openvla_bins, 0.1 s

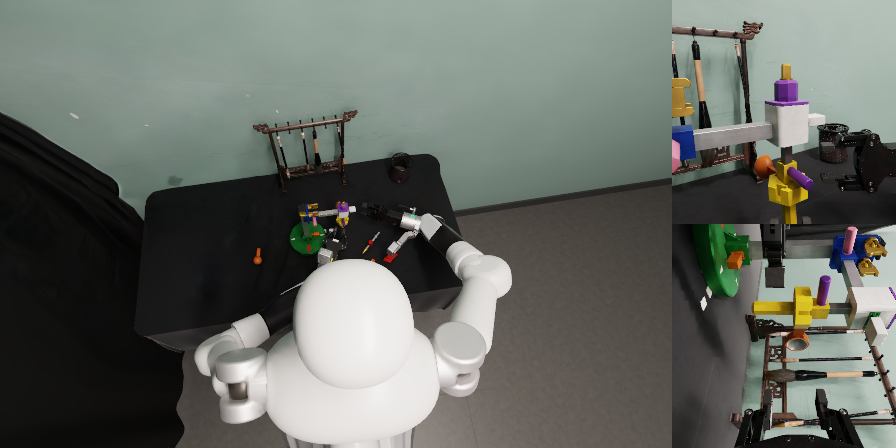R 111 -54 1302, -95 -28 16, -1 -45 -89, 41. L 12 29 1279, 32 -84 43, 95 29 -14, 22. Camera 1267, -2 -43 -90

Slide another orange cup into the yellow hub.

128 128 128 128 128 128 148 128 128 128 128 128 128 80
